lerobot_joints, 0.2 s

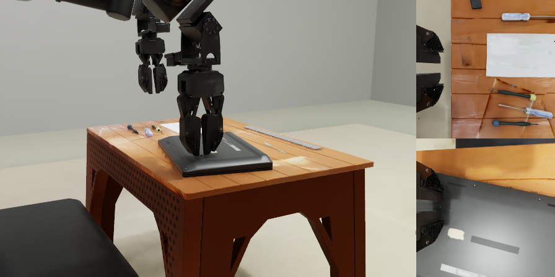R joints -44 -54 88 -124 2 70 42, 273 -226 43, 0 -1 -100, 100 0 0, 14. L joints -26 59 -43 -98 -16 26 -72, 400 345 102, 0 -15 -99, -100 -1 0, 14. Camera -176 -1091 284, 46 86 -22, 88 -48 -1
{"right_j1.pos": -44.3, "right_j2.pos": -53.9, "right_j3.pos": 88.4, "right_j4.pos": -124.1, "right_j5.pos": 1.8, "right_j6.pos": 70.3, "right_j7.pos": 42.2, "right_grip.pos": 17, "left_j1.pos": -25.5, "left_j2.pos": 59.1, "left_j3.pos": -42.7, "left_j4.pos": -98.1, "left_j5.pos": -16.1, "left_j6.pos": 26.0, "left_j7.pos": -71.7, "left_grip.pos": 17}

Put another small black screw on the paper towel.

{"right_j1.pos": -44.1, "right_j2.pos": -53.5, "right_j3.pos": 88.4, "right_j4.pos": -123.6, "right_j5.pos": 1.9, "right_j6.pos": 70.0, "right_j7.pos": 41.9, "right_grip.pos": 17, "left_j1.pos": -25.5, "left_j2.pos": 59.1, "left_j3.pos": -42.7, "left_j4.pos": -98.1, "left_j5.pos": -16.1, "left_j6.pos": 26.0, "left_j7.pos": -71.7, "left_grip.pos": 18}
